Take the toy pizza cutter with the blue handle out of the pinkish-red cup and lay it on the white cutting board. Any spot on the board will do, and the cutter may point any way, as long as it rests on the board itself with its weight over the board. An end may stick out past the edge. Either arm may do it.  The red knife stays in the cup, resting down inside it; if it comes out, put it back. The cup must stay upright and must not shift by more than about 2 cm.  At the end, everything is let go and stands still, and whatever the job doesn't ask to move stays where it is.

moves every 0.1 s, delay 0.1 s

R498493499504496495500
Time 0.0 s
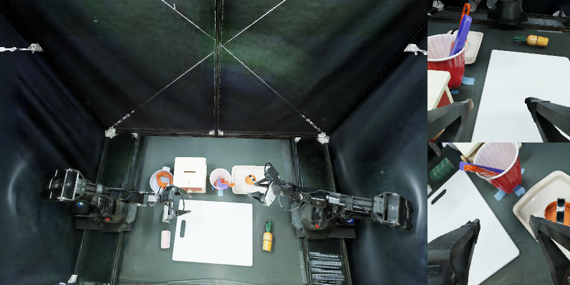C565 R537778319422558524552539576060 L471782303592539500497506600060

R496489498507492491500
R494485501510492491500
R492481502513490489500
R489479500514487488500
R486478499514486486495
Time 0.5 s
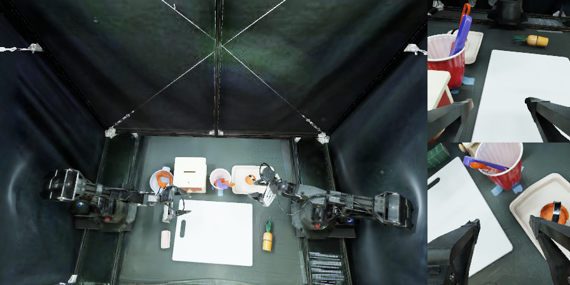C565 R537775319428566522549526583060 L471782303592539500497506600060

R485479498513487486495
R483480497513487486495
R482481497513487486500
R482481497513487486500
R482482496513487486500
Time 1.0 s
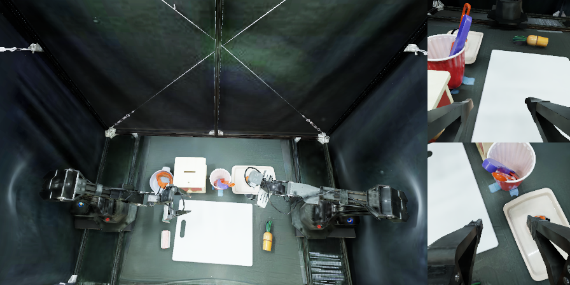C565 R532769317441578522534500594054 L471782303592539500497506600060

R480483496513487487500
R479484496513487487500
R478486497513487487500
R478486496513488487500
R478488497512488487500
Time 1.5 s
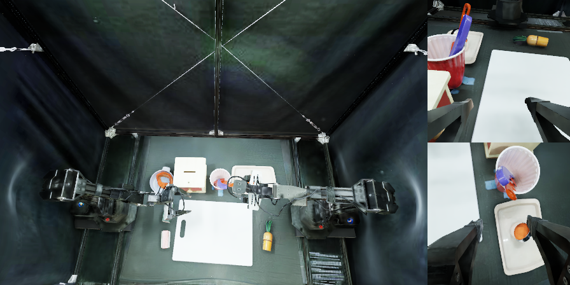C565 R524764316455585526512476596054 L471782303592539500497506600060

R477489498512488487500
R477492499512488487500
R477495500513488487500
R479498501512488489500
R483500502510490491500
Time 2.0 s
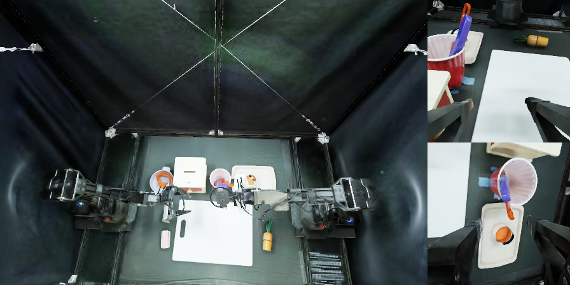C565 R516764315470589535485460590054 L471782303592539500497506600060

R486500504508492493500
R491496503505495497500
R493496503504496498500
R493496502505496498500
R493497503505495497500
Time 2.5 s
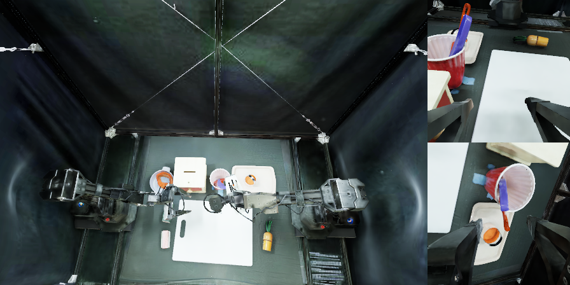C565 R512767317477589540471454584054 L471782303592539500497506600060

R494499503505495496500
R494499503505495496500
R494496502504497499500
R495494500
R496491500
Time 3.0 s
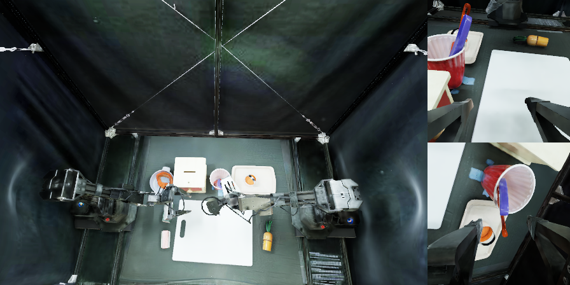C565 R511769318481588544462452579054 L471782303592539500497506600060

R496492500
R496492500
R496492499
R497492500
R496491500
R497491500
R497492500
R496490500
R496492500
R496491499
R496491500
R496492499
R497492500
R496491499
R497492499
R493502505500500502494
R489511510500500503494
R488518515500501503491
R490521519501502503494
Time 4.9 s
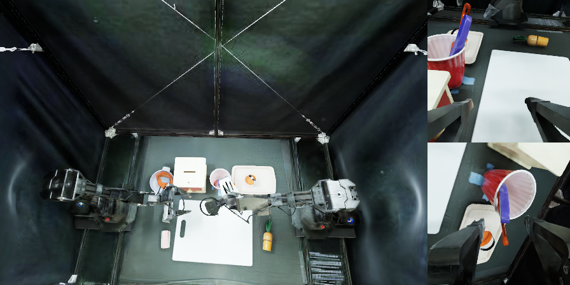C565 R509773319480588544461452579047 L471782303592539500497506600060

R493518516501502502490
R495514512500501502493
R497505508500501502460
R499499507500501502464
R500496504501501502478
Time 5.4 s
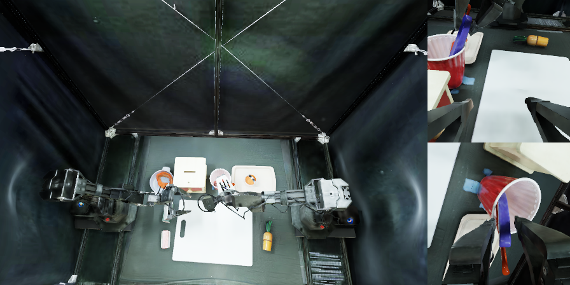C565 R506780323480587544462451579018 L471782303592539500497506600060

R500496503501501502488
R500496503500501501489
R500496503500501501489
R500486502
R501477501
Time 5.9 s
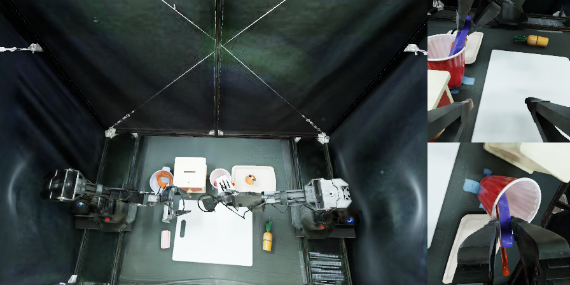C565 R506780323480587544462451579013 L471782303592539500497506600060

R501458501
R500441501500501503490
R499428501500501504490
R499422501500501505490
R500425501500501505490
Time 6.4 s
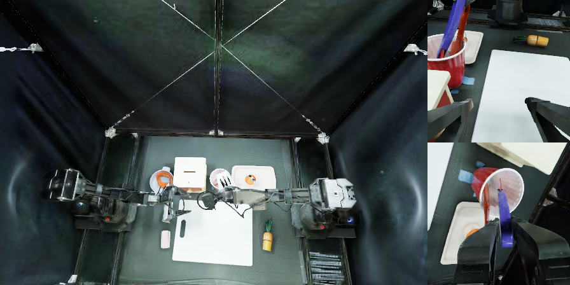C565 R507765323482588544461452579013 L471782303592539500497506600060

R501429501500501505490
R501451501500501504490
R501469501501501504490
R500482501500501504490
R500485501500500504490
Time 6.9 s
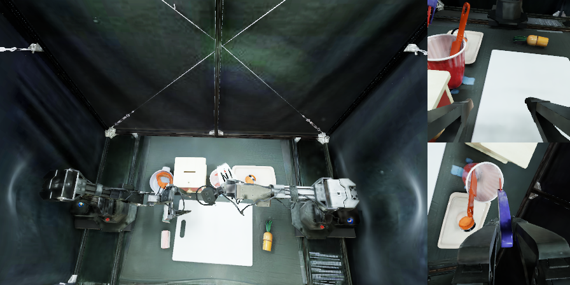C565 R507748323482588544462452579013 L471782303592539500497506600060

R500486502500500504490
R500487501501500503490
R499487501501501504490
R501487502501501503490
R500488502501500503490
R500488501500500504490
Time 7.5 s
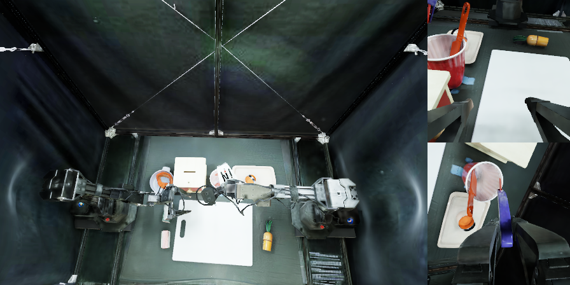C565 R507747323482588544462452579013 L471782303592539500497506600060

R500487502500501504490
R500488501500501504490
R500488501500500503490
R500488501501500503490
R500488501501501504490
R501488486499501508490
R503489471498502511490
R504490471498500510490
R504494468498500511490
R505497467498502512490
R505499462498502514490
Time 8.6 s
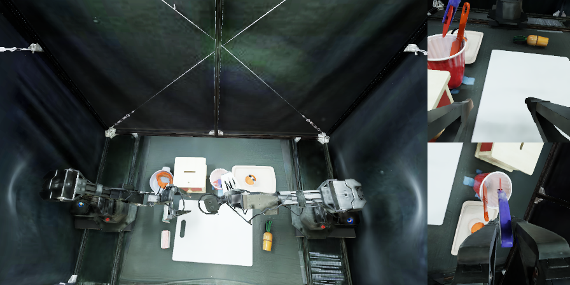C565 R508748312472586542471450582013 L471782303592539500497506600060

R503497472498500510490
R503499473498500510490
R504503472498502511490
R505506463497501513490
R503501471498499510490
